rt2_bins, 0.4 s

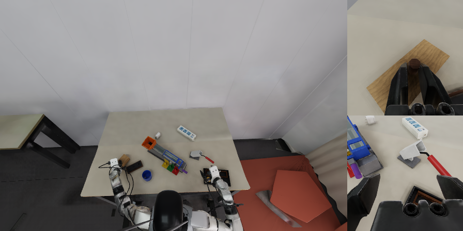R 290 -222 132, 79 38 -47, 43 -90 -1, 81. L 360 418 59, 82 21 -53, 25 -97 1, 14. Camera -47 -39 1093, 65 4 -76, 3 -100 -3

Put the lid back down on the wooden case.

0 128 128 128 128 128 128 4 132 114 137 129 126 89 255
